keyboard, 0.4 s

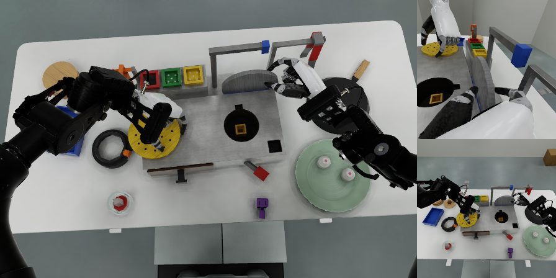R 110 738 384, -93 28 23, 20 -12 97, 26, tips -1 125 193, 0 171 211, -15 120 159, -37 126 155, -58 132 150. L -117 776 243, 17 83 -54, 66 31 69, 60, tips 4 91 199, 6 181 211, 18 115 159, 40 119 155, 62 123 151. Camera 861, -4 95 30, 100 4 0

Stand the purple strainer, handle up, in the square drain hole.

R> d16 r19 s6 z6 L> d1 r32 s4 i2 q1 l2 x2
